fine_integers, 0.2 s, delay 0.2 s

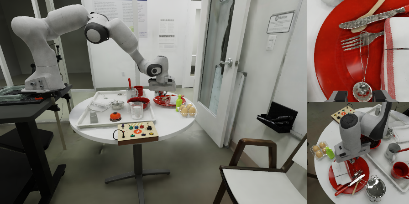R 720 51 81, 5 9 -99, 94 -35 2, 26. Camera 441 -1025 441, 18 92 -35, 98 -19 0
71985,5097,8069,-25415,-17590,-1506,2649

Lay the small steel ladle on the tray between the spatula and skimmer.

73064,5270,7648,-25571,-17388,-1498,2781
